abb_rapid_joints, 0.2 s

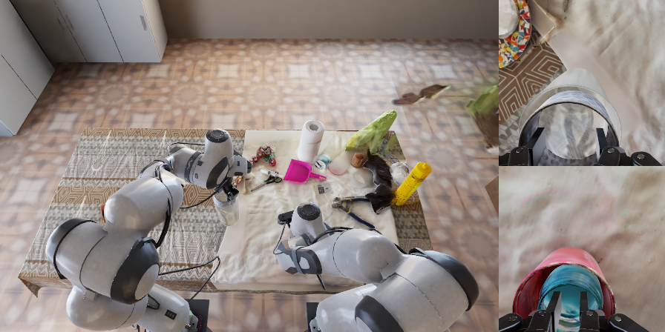R joints 17 -21 16 -176 11 155 2, 256 -165 84, 1 -2 -100, 30 -95 2, 21. L joints -20 -10 -3 -139 0 128 19, 421 120 223, -2 1 -100, -69 -73 0, 52. Camera -153 -9 1253, 57 3 -82, 3 -100 -2
T_ROB_R: MoveAbsJ [16.5,-20.6,15.7,-176.0,11.3,155.5,2.4], vmax, fine, tool0;
T_ROB_R: g_MoveTo 21.1;
T_ROB_L: MoveAbsJ [-20.4,-10.3,-2.7,-139.1,-0.1,127.5,19.5], vmax, fine, tool0;
T_ROB_L: g_MoveTo 51.8;

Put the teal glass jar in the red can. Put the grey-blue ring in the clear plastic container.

T_ROB_R: MoveAbsJ [15.9,-16.8,16.9,-175.6,13.9,158.6,1.1], vmax, fine, tool0;
T_ROB_R: g_MoveTo 52.6;
T_ROB_L: MoveAbsJ [-20.4,-9.8,-2.8,-140.0,0.2,129.9,19.2], vmax, fine, tool0;
T_ROB_L: g_MoveTo 88.4;
